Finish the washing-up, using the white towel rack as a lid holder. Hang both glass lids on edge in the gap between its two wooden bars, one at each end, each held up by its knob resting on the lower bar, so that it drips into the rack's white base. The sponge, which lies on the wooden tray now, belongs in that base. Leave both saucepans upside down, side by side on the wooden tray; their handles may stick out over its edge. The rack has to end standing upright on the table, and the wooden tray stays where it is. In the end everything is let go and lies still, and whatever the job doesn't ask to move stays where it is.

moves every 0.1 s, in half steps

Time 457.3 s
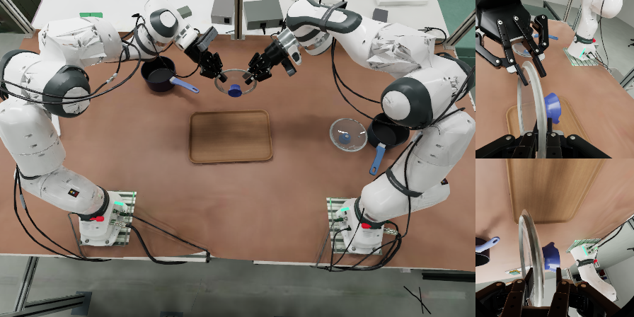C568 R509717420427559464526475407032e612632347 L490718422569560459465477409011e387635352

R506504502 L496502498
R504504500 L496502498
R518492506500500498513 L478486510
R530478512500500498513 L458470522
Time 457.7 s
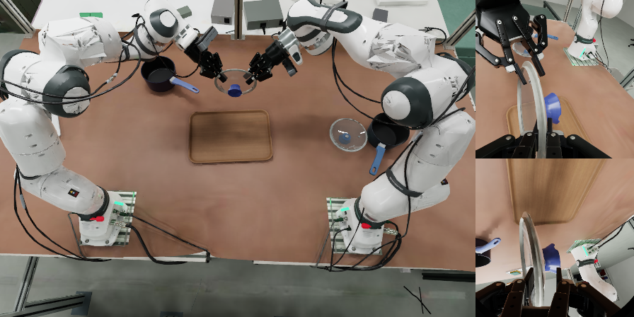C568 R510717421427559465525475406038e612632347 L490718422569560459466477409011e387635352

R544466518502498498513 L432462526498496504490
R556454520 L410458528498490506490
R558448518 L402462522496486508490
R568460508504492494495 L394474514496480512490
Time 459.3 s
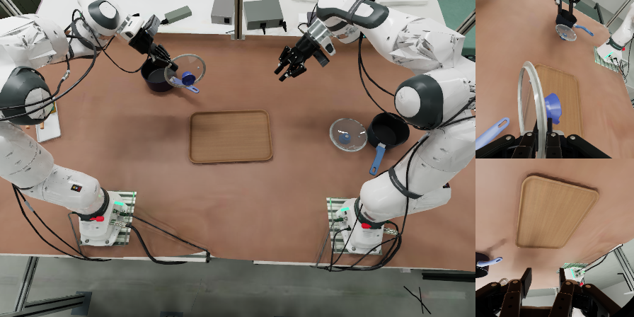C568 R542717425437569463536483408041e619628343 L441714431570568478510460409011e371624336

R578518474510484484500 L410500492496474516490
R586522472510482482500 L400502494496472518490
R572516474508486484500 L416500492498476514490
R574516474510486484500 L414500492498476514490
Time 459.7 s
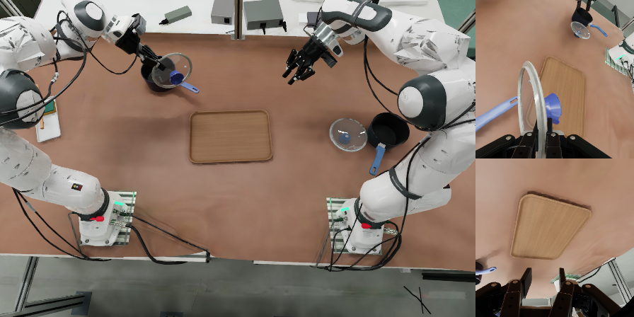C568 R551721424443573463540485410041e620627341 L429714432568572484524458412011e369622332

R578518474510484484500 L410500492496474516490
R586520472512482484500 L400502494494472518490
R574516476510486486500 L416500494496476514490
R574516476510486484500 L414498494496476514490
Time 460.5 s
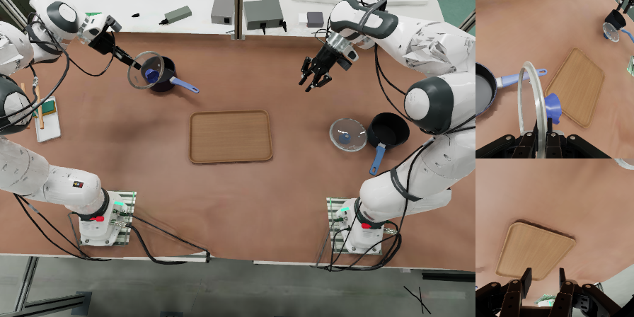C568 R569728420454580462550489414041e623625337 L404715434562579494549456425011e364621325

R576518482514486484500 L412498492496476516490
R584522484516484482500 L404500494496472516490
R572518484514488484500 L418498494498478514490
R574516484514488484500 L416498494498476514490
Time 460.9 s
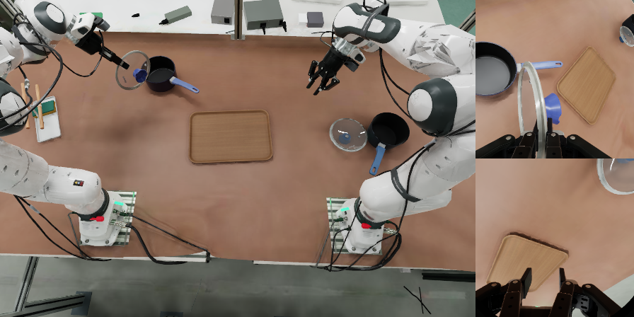C568 R578732418459584464554490417041e624624335 L392716435557582498561456434011e363620323

R578518482514486484500 L412498494496476516490
R584520482514484482500 L404500496494472518490
R572516484512486484500 L420498496496478514490
R574516484512486484500 L418496496496478514490
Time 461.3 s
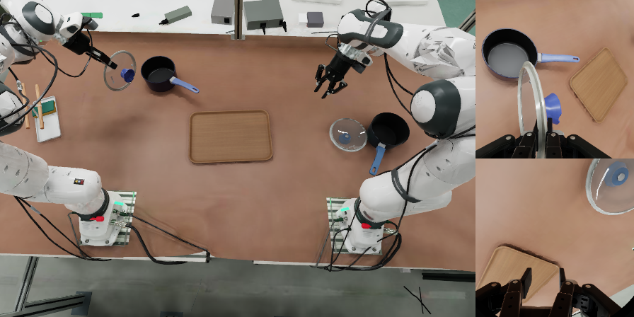C568 R586735417465587465558491419041e624623333 L381716435553585501570457443011e362620322

R576516486514486484500 L414496498496476514490
R584518484516484484500 L404496500496472518490
R572512486514486486500 L420494500498478514490
R574512484514486484500 L416492502498478516490
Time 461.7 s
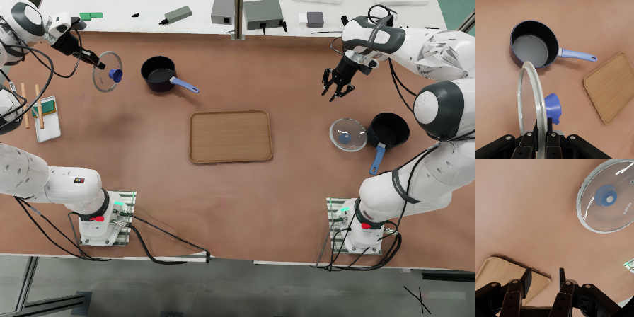C568 R596739416471590468563493423041e625623331 L367717435547588505580460455011e361620321

R578514484514486484500 L414492502496476516490
R584516484514484482500 L402492506494474518490
R572512484512486484500 L418490506496478514490
R572512486514486484500 L414492508496478514490
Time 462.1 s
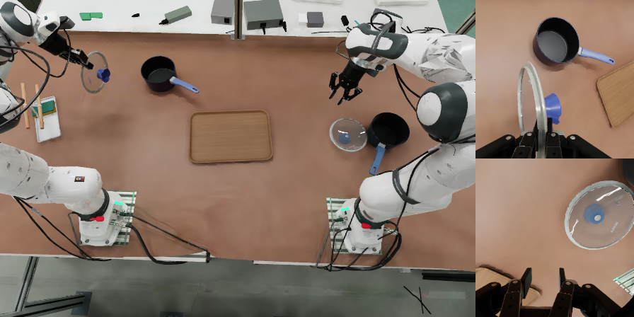C568 R604742414476592470566493426041e626622329 L357717436542591507586463466011e360620321

R574512486514484484500 L410494510494478516490
R582514486516484484500 L400498512492474518490
R570510486512486486500 L416498514494480516490
R574510486512486486500 L412502518494480516490
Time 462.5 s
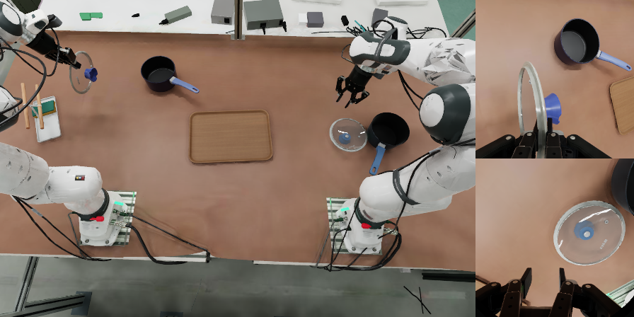C568 R614746413482595474571494429041e627621327 L344716435535593509592467480011e359620321

R576510486514484484500 L406506520492478516490
R582512486516482482500 L396508520490474518490
R570508486512486484500 L410506520492480516490
R570508484512486486500 L406506520492480516490
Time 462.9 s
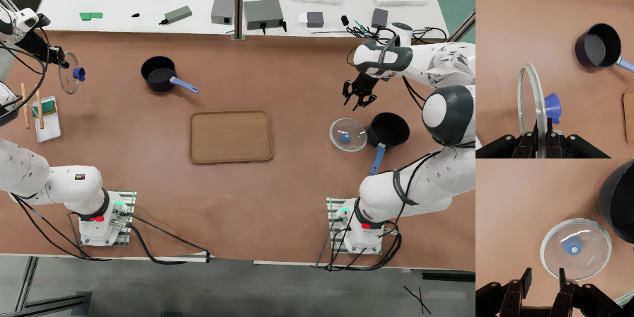C568 R623750412488597478574494433041e628621325 L332717436529595509596472493011e357621324

R574508486514484484500 L404506520492478518490
R582510486516482484500 L394504520490474518490
R568506488512484486500 L410504520492480516490
R568506486512484486500 L406504520492480516490
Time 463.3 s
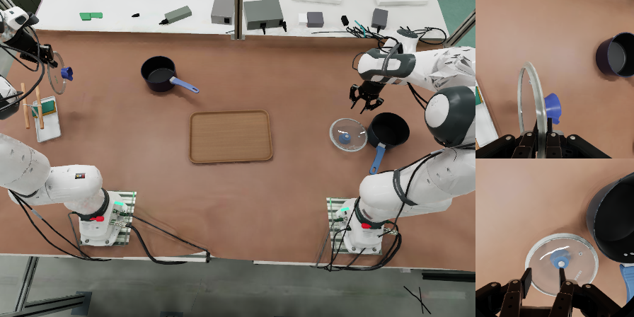C568 R632754410493598482578494438041e629620324 L319717437522597509597477506011e356622327

R572506488512484484500 L402506518490478518490
R578510488514482484500 L392504518488476518490
R566506488512486486500 L408504516490480516490
R564504488512486486500 L408504516490480516490
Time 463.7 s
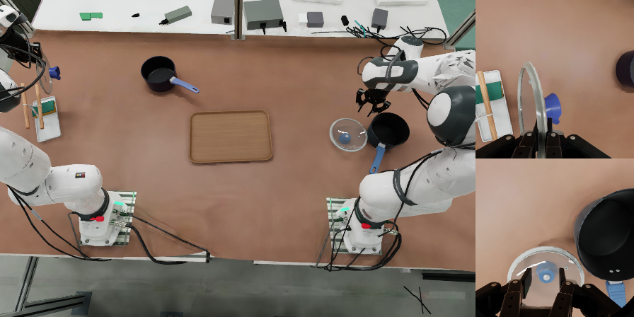C568 R642757409499599486581493442041e630620323 L307718438516599508597483519011e354623332

R560500490512486486500 L412504514490482514490
R556500492512486488500 L416502512490482514490
R550498492510486488500 L422502512490484514490
R544494492510488490500 L434500510490488512490
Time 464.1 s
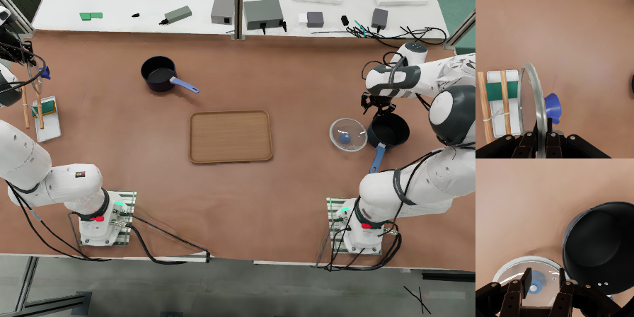C568 R648760408502599489583492445041e631620323 L298718439511599506595488528011e353625336

R536492494508490490500 L444500508490490510490
R532490494508490490500 L452500508492492510490
R528488496506492490500 L456500506492494508490
R524488496506492492500 L460500504492496508490
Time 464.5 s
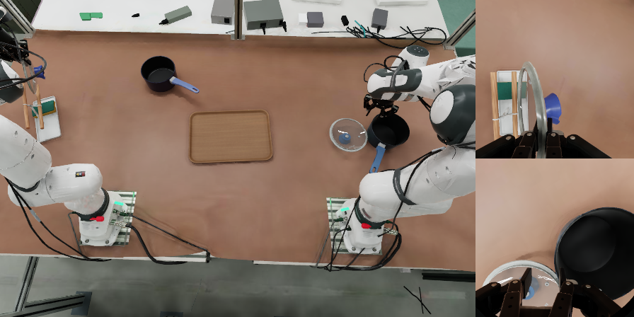C568 R652761407504600491584492446041e631620323 L292719440508600505593491535011e351626339

R524486498506492492500 L462500504492496508490
R524486498506492492500 L462500504492496508490
R526488498506492492500 L462500504494496508490
R520486498506492492500 L468500502494498508490
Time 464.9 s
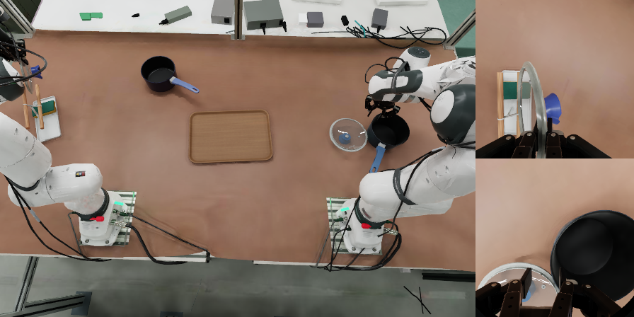C568 R654762407505600493585491447041e632620323 L289719441507600504592492538011e351627341

R516486498506492494500 L474500502494500506490
R514484498504494494500 L480498502494502506490
R512484498504494494500 L482498502494502506490
R512482500504494494500 L482498502494502506490
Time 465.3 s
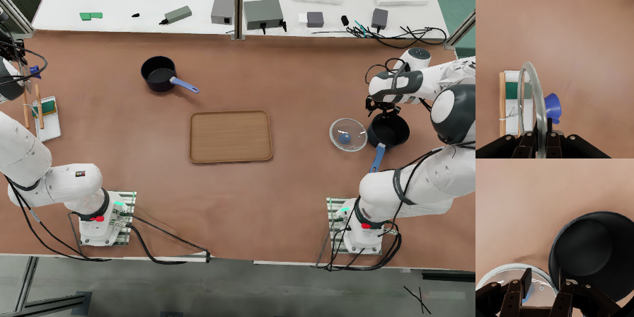C568 R654762407506600493585491448041e632620322 L288719441506600503592493538011e350627342

R512482500504494494500 L484500500496502506490
R508484498504496494500 L486500502496502504490
R506488498 L490500502
R502494498 L494500502
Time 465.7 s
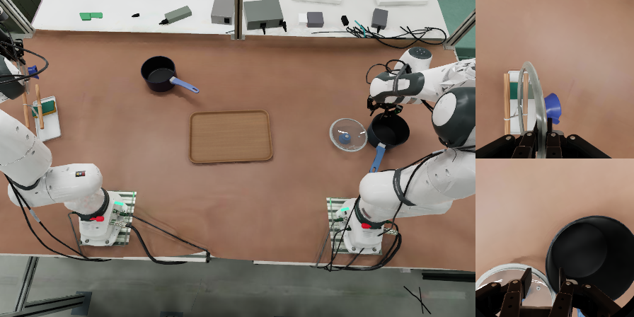C568 R655760407508600495586490450041e631620320 L286719441504600502593496538011e350628343

hold
hold
R500504502
R500504502
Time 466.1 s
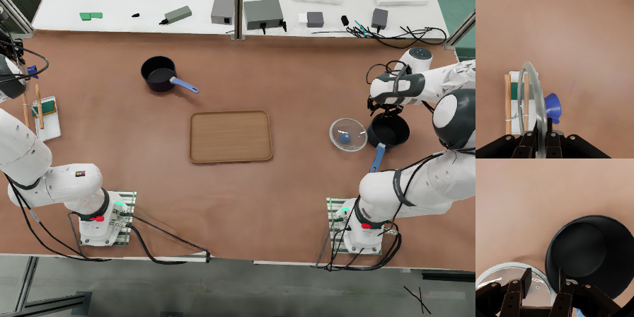C568 R655759407509600495586490451041e631619319 L286719441504600501593496538011e350628343

R500504502
R500504502
R500504502
R500504502
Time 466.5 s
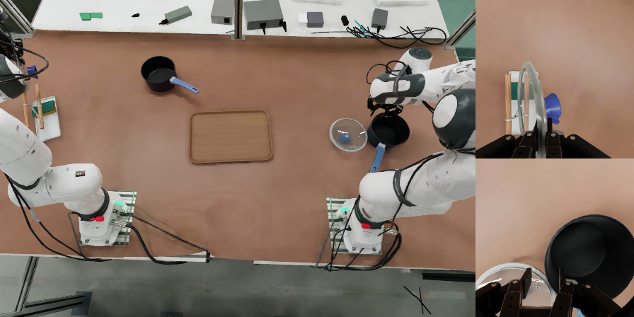C568 R655759406509599495586490450041e631619319 L286719441504600501593496538011e350628343

R500504502
R500504502
R500518504 L488514512502502496490
R502532504 L474528528504504494490
R504546504 L460552536504504492490
R504556504500502502500 L450574544506506490490
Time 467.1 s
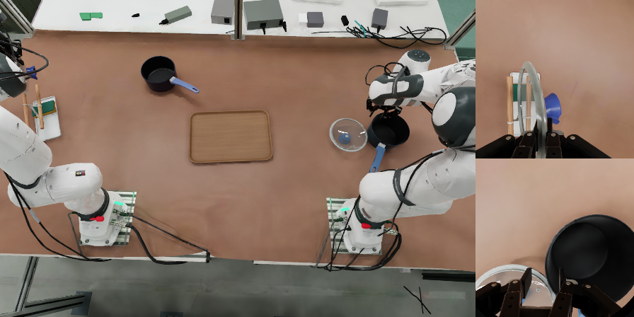C568 R655762407509600496586490450041e632620321 L283721442505600501593495537011e348630346

R506556504 L450588536506504490490
R506548504 L456588530506504494490
R506534504 L468568524506504496490
R504528504 L478552520506502496490
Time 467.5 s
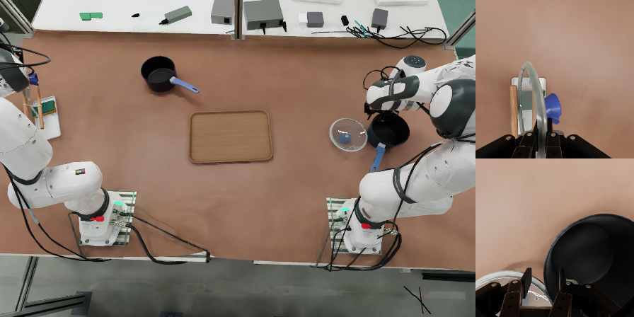C568 R656769406508600496586491449041e633621326 L276733442507600500593494536011e344635353

R504522506 L484538518508502496490
R504518506 L488528518508502496490
R504520504 L488528516510502496490
R504520504 L490528516508502496490
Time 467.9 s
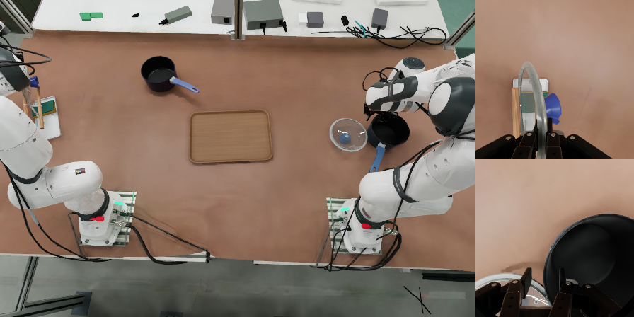C568 R656770407508600496586491449041e633622328 L274737442507600500593493536011e343636354

R504520504 L490528516508502496490
R504520504 L490528516508502498490
R504522504 L490526516508502498490
R504522504 L490526516508502498490
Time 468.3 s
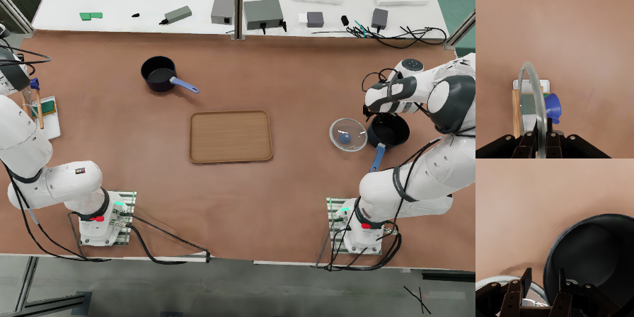C568 R656772407508600496586491449041e633622330 L273740442507600499593494536011e342637355

R504524504 L490528514508502496490
R504520502 L492522514508502496490
R504516504 L494518514508502496490
R504510504 L498512516510502498490
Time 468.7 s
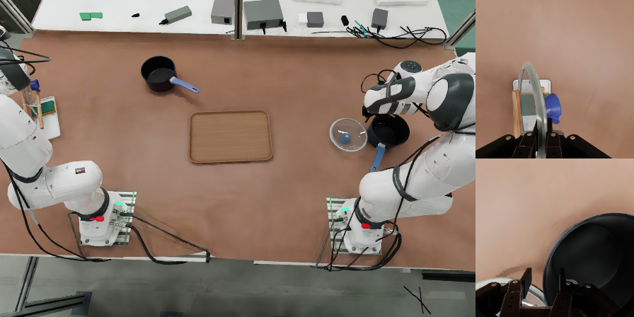C568 R656774406508600496586491449041e633623331 L272742441508600499593493536011e342638356

R504508504 L498510518510502498490
R504506504 L500508518510502498490
R504506504 L500510516508502498490
R504506504 L502510510506502498490
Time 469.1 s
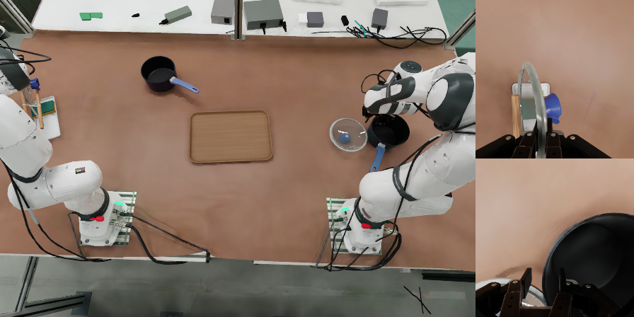C568 R656774406508600496586491449041e633623332 L271742443508600502593492536011e342638356

R504506504 L502508506
R502504506 L504506502
R500502506 L504502500
R500500504
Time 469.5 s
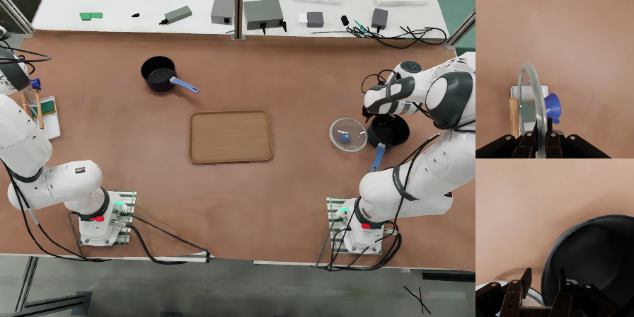C568 R657775407508600496585491449041e634623333 L271743444508600503593491535011e341639357

hold
hold
hold
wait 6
R498498498500500500460 L502498498500500500519
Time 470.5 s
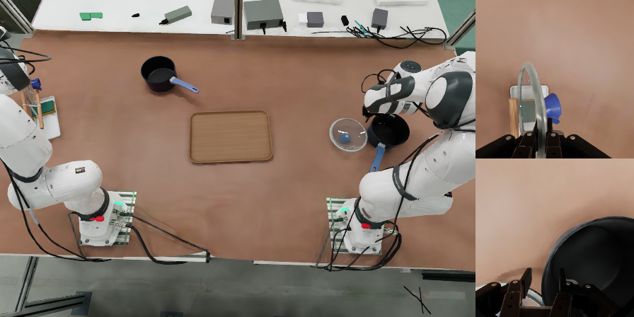C568 R657775407508600496585491449040e634623333 L271743444508600503593491535011e341639357

R498498498500500500460 L502498498500500500519
R498498498500500500460 L502498498500500500519
R498498498500500500475 L502498498500500500509
R498498498500500500491 L502502496
